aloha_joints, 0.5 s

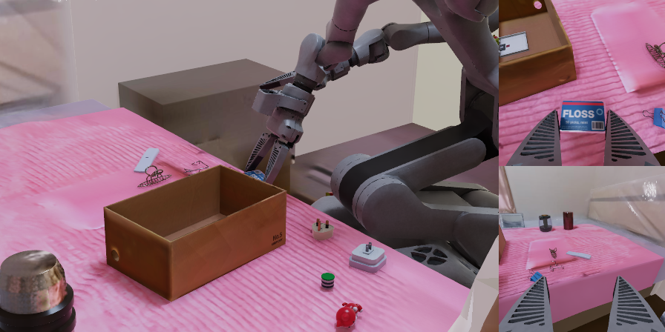R joints -127 3 9 -163 4 -17 5, 341 -272 162, 93 -3 -37, -2 -100 3, 119. L joints -67 23 141 -132 -164 -32 52, 489 87 74, 47 6 -88, 13 -99 0, 86. Camera 1016 1764 833, -27 -88 -38, -96 29 0
[-1.167, 0.401, 2.466, -2.297, -2.858, -0.553, 0.899, 0.71, -2.214, 0.060, 0.153, -2.837, 0.072, -0.299, 0.087, 0.99]

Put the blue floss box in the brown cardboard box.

[-1.195, 0.436, 2.445, -2.314, -2.858, -0.530, 0.928, 0.37, -2.214, 0.060, 0.153, -2.837, 0.072, -0.299, 0.087, 0.99]
